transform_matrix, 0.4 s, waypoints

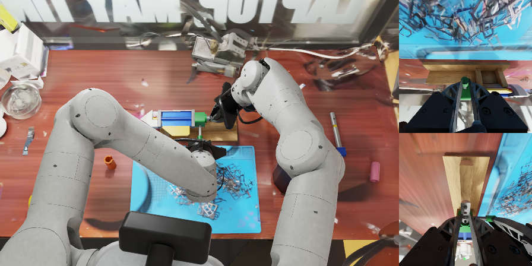R 525 -8 87, -9 49 -87, -98 -19 0, 16. L 448 16 72, 69 13 -71, -19 98 -1, 14. Camera 0 -62 1121, 41 7 -91, 17 -98 0
right matrix: 0.164 -0.982 -0.089 0.525 -0.854 -0.187 0.486 -0.008 -0.494 -0.004 -0.869 0.087; gripper: 0.016
left matrix: -0.693 -0.195 0.694 0.448 -0.144 0.981 0.132 0.016 -0.706 -0.008 -0.708 0.072; gripper: 0.014

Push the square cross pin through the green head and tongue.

right matrix: 0.164 -0.983 -0.088 0.525 -0.854 -0.186 0.485 -0.008 -0.493 -0.004 -0.870 0.087; gripper: 0.000
left matrix: -0.693 -0.196 0.694 0.453 -0.146 0.980 0.132 0.016 -0.706 -0.010 -0.708 0.072; gripper: 0.000
